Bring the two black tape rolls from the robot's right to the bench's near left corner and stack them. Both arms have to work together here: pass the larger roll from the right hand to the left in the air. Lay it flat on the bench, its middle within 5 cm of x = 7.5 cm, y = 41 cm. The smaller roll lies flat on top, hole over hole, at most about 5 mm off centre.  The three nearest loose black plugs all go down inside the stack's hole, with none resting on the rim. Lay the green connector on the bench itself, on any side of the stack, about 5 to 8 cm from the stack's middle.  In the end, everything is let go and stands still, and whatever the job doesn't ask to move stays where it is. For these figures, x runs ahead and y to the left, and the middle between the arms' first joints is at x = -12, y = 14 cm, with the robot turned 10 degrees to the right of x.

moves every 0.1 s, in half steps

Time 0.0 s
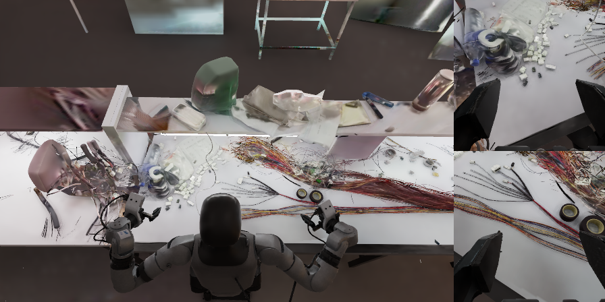C556 R586736334460561569588505546080e574719270 L429716333531561573594494466080e422711269

R514512512498508499493
R526524523495518497493
R541538536493528495495
R549546541492534494500e510500524
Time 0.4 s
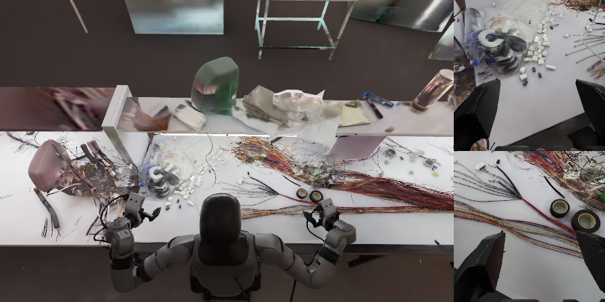C556 R591740338470563571593504536073e574720272 L429716333531561573594494466080e422711269

R537536531492526497500e509498518
R536538532492526497500
R540540540494528498500
R536534532493524495500
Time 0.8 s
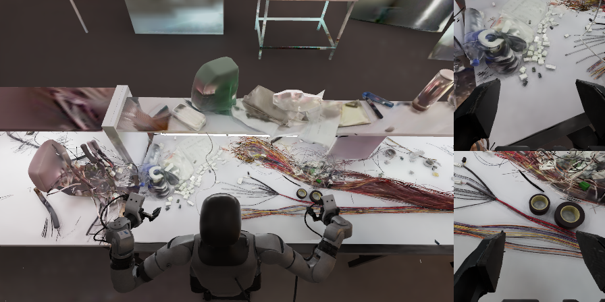C556 R598747344483566573598504520073e576721277 L429716333531561573594494466080e422711269

R539540527491524496500
R540542530492522494500
R543544537493522495500
R528532522493514495500
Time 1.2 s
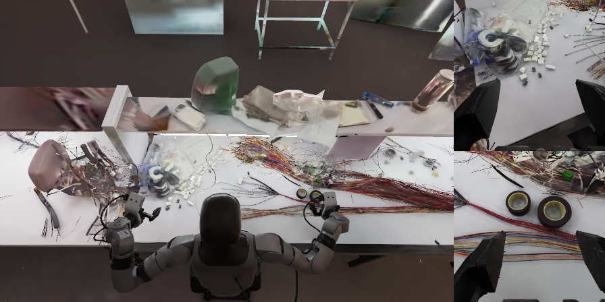C556 R604754349494570572600503506073e576723283 L429716333531561573594494466080e422711269

R523526516495510497500
R520522516498506496500
R520520521499506497500
R516518519
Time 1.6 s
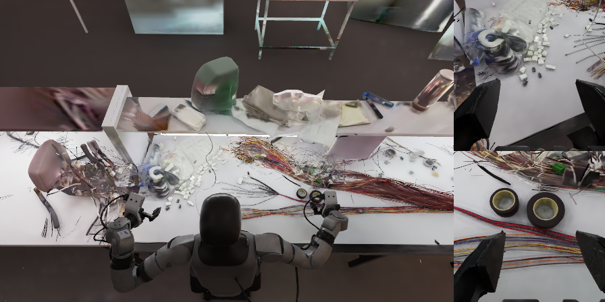C556 R608758351498571570600502501073e576724287 L429716333531561573594494466080e422711269

R513514516499502497500
R511510515
R510506514499500497500
R508504513
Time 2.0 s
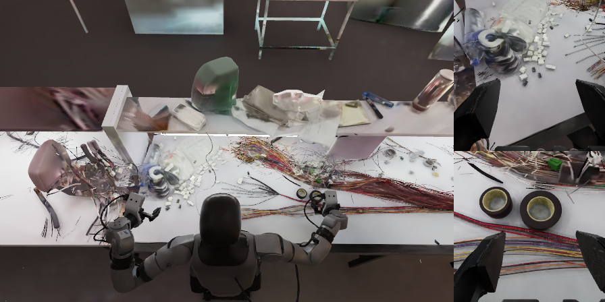C556 R610761353499572570600502499073e576724290 L429716333531561573594494466080e422711269

R506504512499502497500
R505504513
R505500513
R502500511
